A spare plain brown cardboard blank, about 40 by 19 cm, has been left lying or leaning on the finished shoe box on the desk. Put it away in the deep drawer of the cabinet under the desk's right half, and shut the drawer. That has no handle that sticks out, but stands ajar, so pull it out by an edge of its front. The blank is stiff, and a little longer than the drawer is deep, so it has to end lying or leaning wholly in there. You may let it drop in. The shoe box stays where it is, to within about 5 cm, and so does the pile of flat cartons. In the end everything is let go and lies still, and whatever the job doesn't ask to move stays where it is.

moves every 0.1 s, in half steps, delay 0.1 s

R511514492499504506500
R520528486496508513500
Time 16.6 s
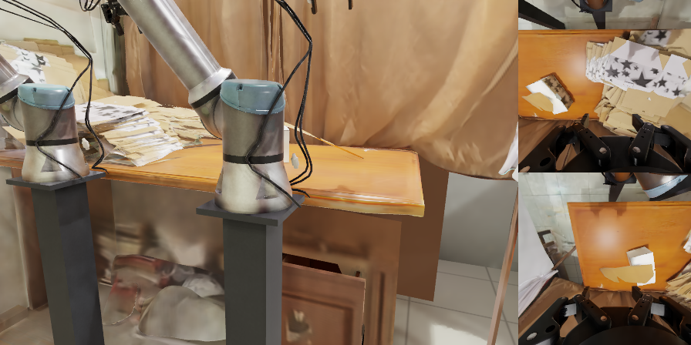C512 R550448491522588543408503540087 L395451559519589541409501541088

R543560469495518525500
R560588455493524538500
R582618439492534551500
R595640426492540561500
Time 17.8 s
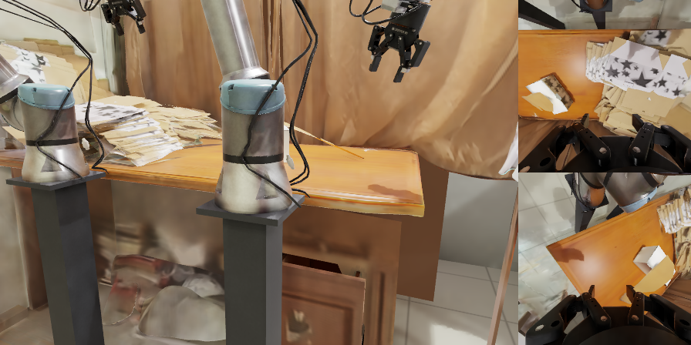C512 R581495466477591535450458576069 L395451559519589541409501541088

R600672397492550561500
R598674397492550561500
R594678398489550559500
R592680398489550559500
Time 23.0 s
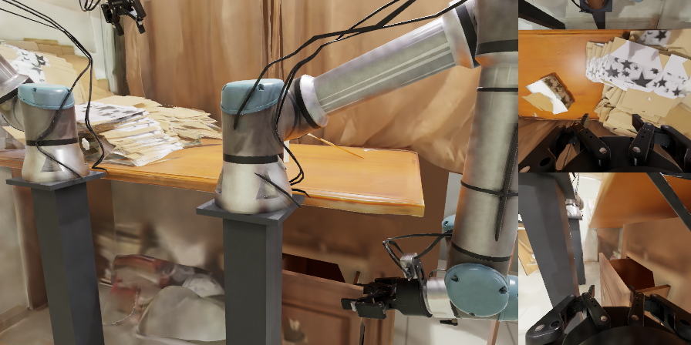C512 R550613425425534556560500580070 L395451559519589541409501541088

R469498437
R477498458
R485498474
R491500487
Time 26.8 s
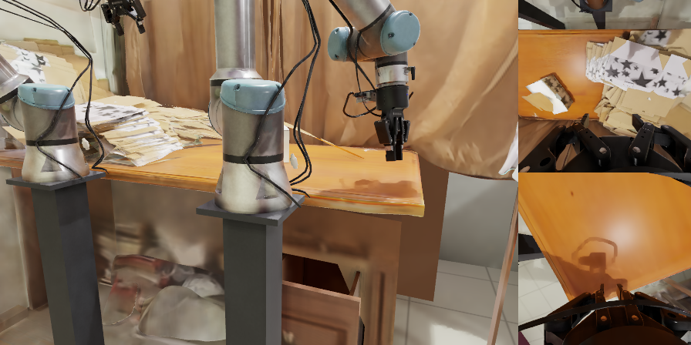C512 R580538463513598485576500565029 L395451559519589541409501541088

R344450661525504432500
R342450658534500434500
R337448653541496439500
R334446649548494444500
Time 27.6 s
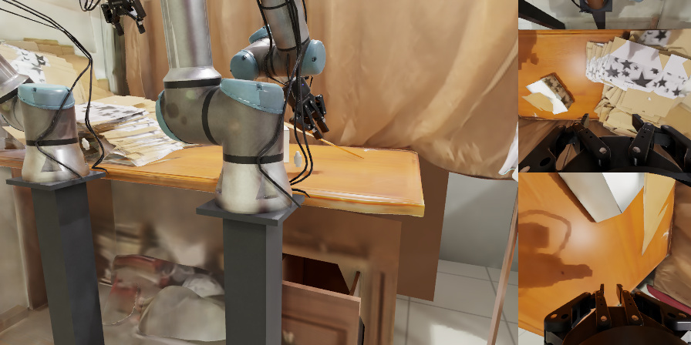C512 R545527499557581512563448558029 L395451559519589541409501541088

R312438633569488470500
R310438630573488475500
R309440628576490481500
R309444626577492487500
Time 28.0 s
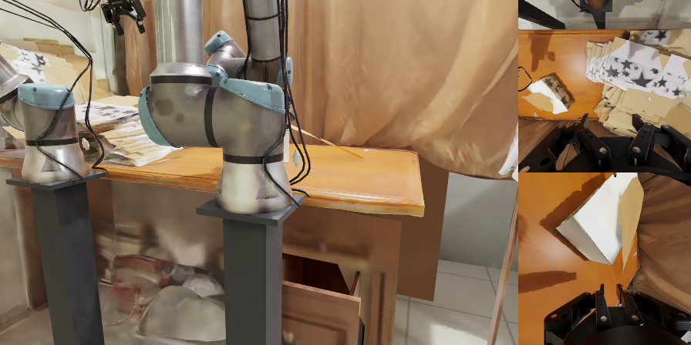C512 R523520515566566535551426543029 L395451559519589541409501541088

R325452612572494492500
R339460601566496495500
R371470579553496500500
R398478561543498502500
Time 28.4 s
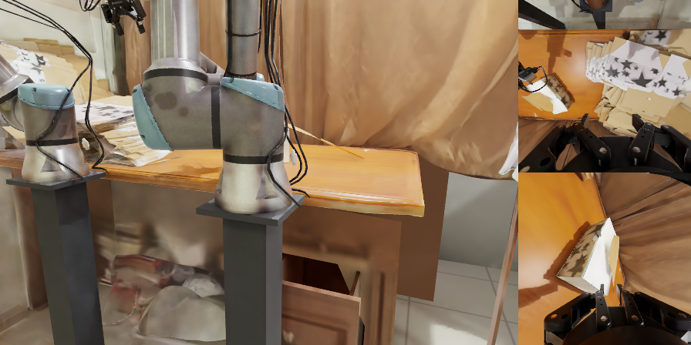C512 R499513531568548556546413518029 L395451559519589541409501541088

R432486540529498500500
R460492524518500500500
R478494513510500500500
R491496506
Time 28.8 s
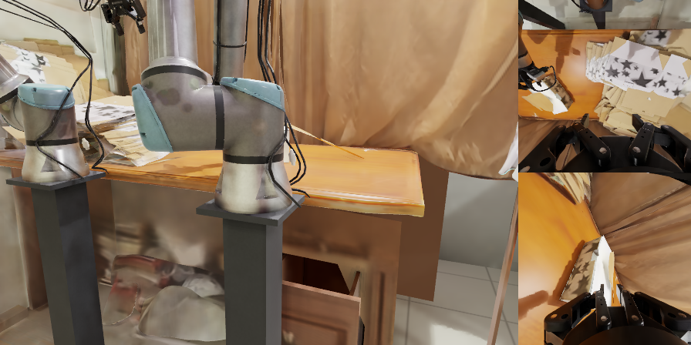C512 R491512535567541562547412508029 L395451559519589541409501541088

R496496503
hold
hold
hold
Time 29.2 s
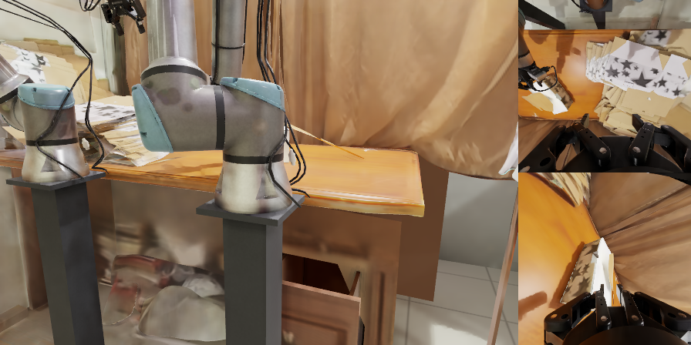C512 R491512536567540562547412507029 L395451559519589541409501541088

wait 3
R513508512
R523514522
R543522540
R558530556
R570532566
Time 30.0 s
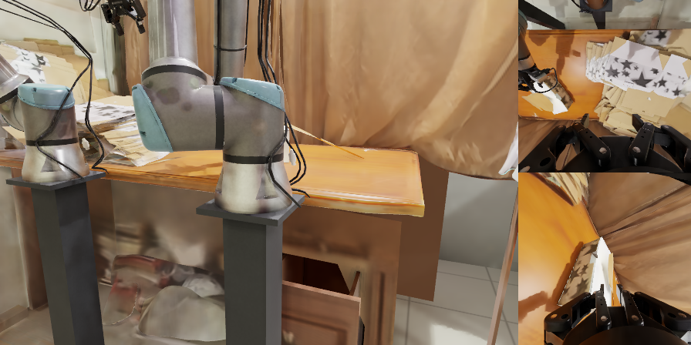C512 R494513539567540562547412507029 L395451559519589541409501541088

R577530570
R570526564500502500494
R562520553500500500494
R542514537500500500470
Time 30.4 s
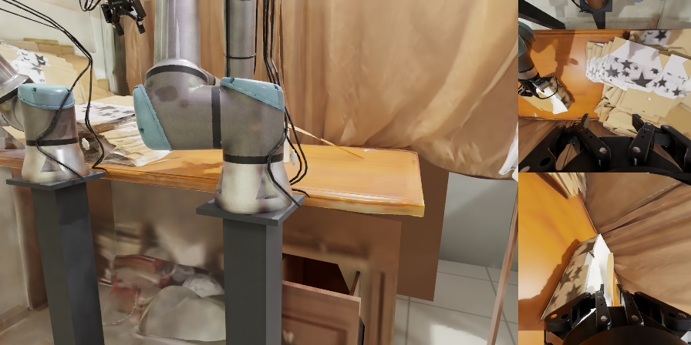C512 R503516547567540562547412507029 L395451559519589541409501541088

R527508523500500500470
R515506513500500500475
R507504507500500500476
R505502503500500500490
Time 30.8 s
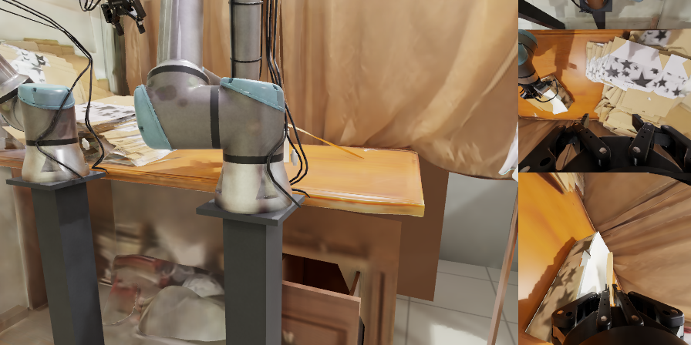C512 R506517550567540562547412506005 L395451559519589541409501541088

R502504502500500500495
R500502500500500500495
R500502500500500500495
hold
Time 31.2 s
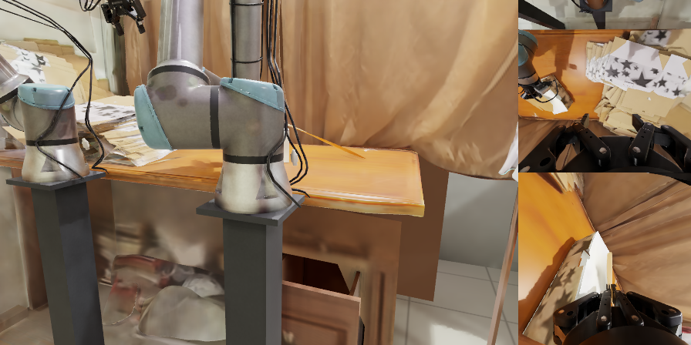C512 R506517550567540562547412506005 L395451559519589541409501541088

hold
R500490500501500496495
R502480502503500493495
R504460501508500488495
R506442501511498486495
R508438498513500485496
R507436496513500485497
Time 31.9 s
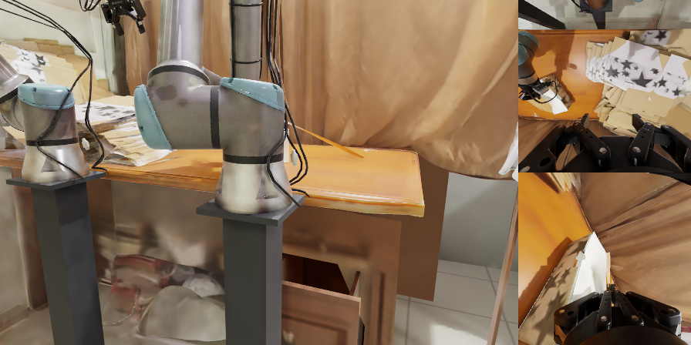C512 R507513550569535563542410504003 L395451559519589541409501541088

R505452497510500488497
R504466497507500493497
R502478498503500495497
R500486500
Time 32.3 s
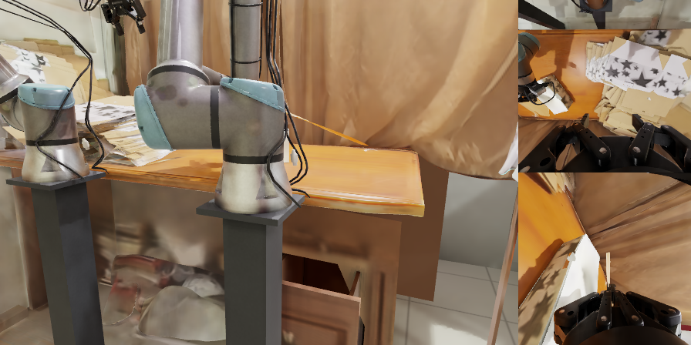C512 R508508550570530565538408500003 L395451559519589541409501541088

R500490500
R500492500
R500494500
hold
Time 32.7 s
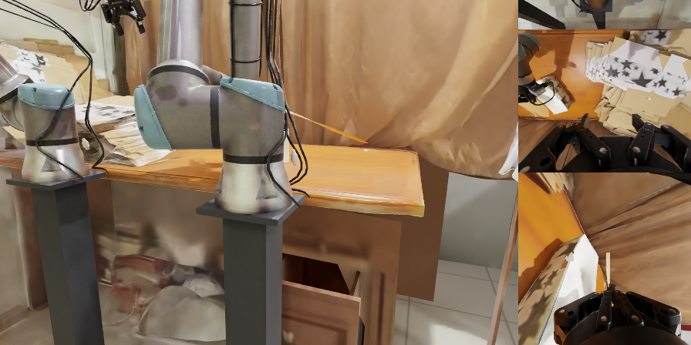C512 R508507550571529565538407500003 L395451559519589541409501541088

hold
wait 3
R506498489494502499497
R514494477485502499497
R529486453471504498497
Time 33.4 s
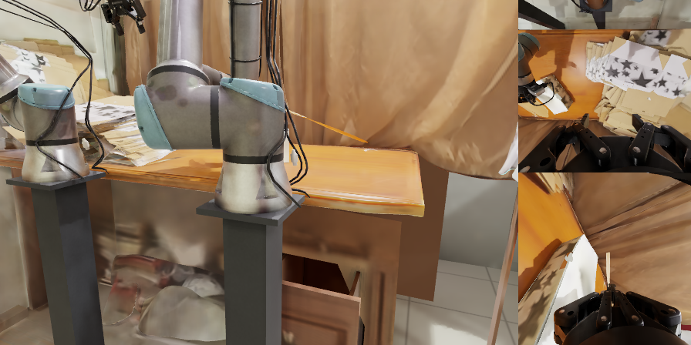C512 R508506549571529564538407501003 L395451559519589541409501541088

R546480432458506496497
R562474410446508496497
R571470394436510496497
R578470380430508498497
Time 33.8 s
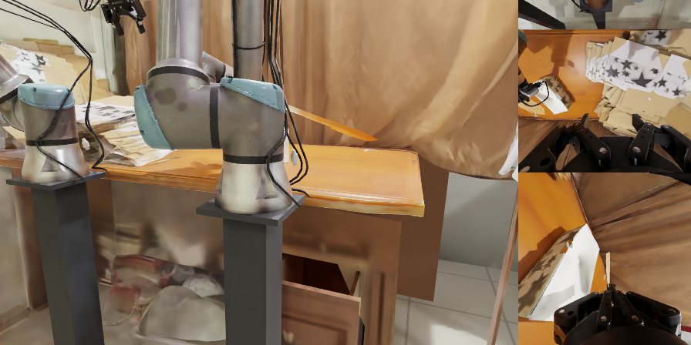C512 R514503541573539556536408516003 L395451559519589541409501541088

R581470372426508498497
R581470364425506501497
R582472359423506503497
R581472355420504508497
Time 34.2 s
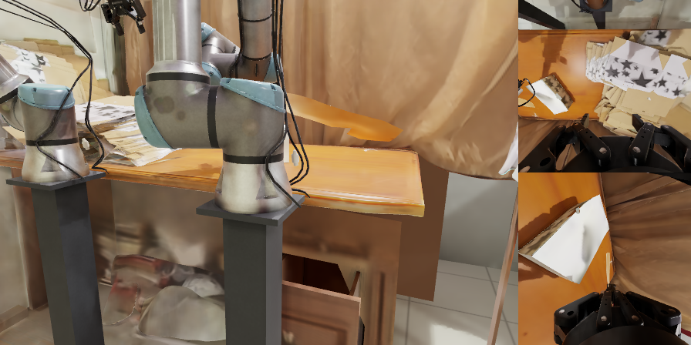C512 R524499527575553540537417542003 L395451559519589541409501541088

R581472351418502510497
R581470345417500514497
R581466341416498519497
R581466335415498525497
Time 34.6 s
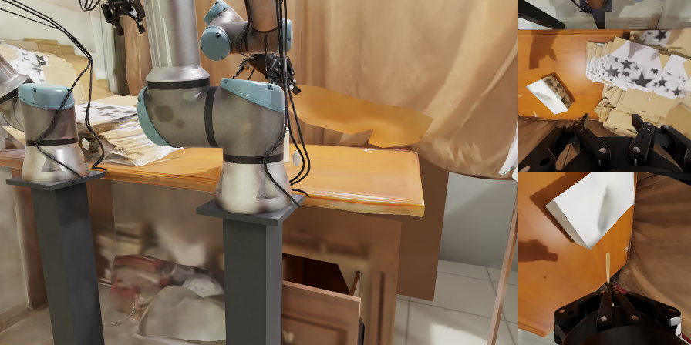C512 R532496511573565521540434564003 L395451559519589541409501541088

R582464329414496529497
R581464323414494538497
R580462317415494543497
R577464313418492551497
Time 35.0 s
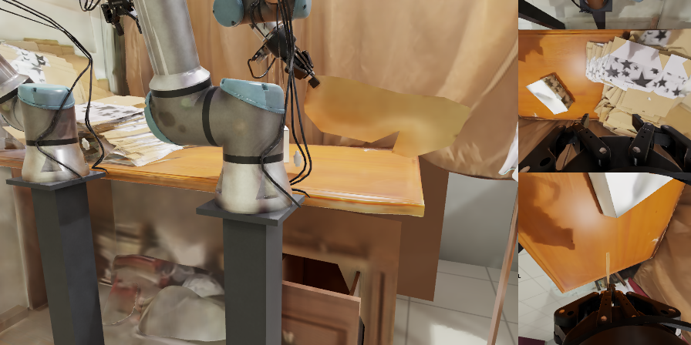C512 R544491489564577493544471585003 L395451559519589541409501541088

R576466309422490558497
R574470308430488567497
R570474309437488574497
R567482311451486583497
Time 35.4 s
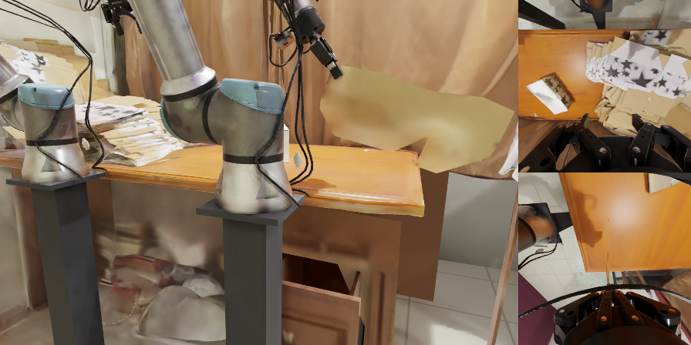C512 R554487466545584469543511590003 L395451559519589541409501541088

R561488317463486589497
R554498328483488591497
R549506337500490592497
R542518351518496588497
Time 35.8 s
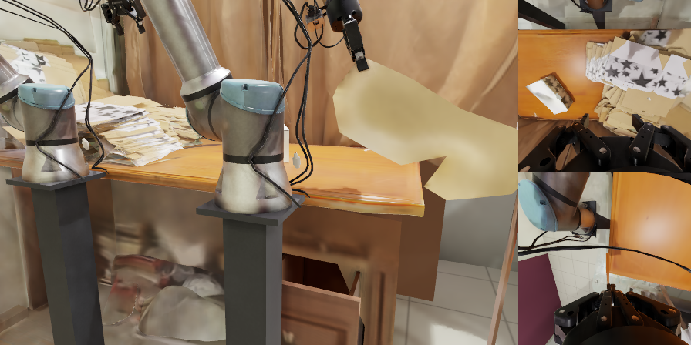C512 R561486444515589457529537588003 L395451559519589541409501541088

R537526360531500584497
R531536367544504577497
R528544372551508571497
R523552377558512566497
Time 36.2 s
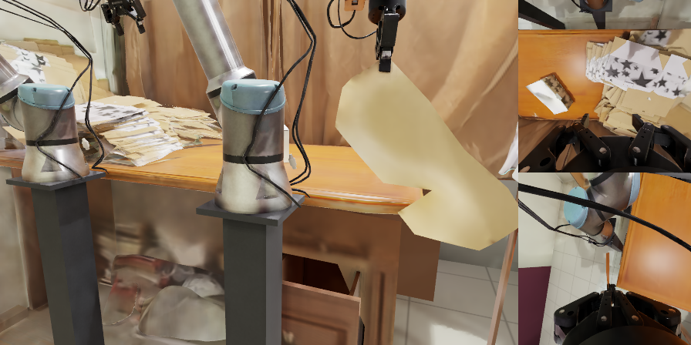C512 R566490428482593469517534593003 L395451559519589541409501541088

R519560380561514561497
R515570383564512557497
R510576386568512554497
R505588393571508549497
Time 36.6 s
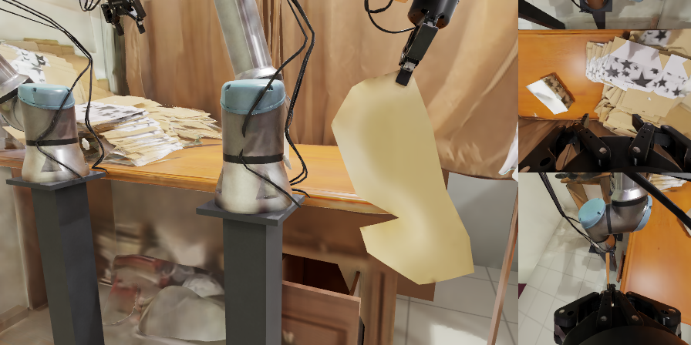C512 R568497413457590493515514598003 L395451559519589541409501541088

R502594398574504544497
R498606409575498538497
R494614420576492532497
R491624434573486526497
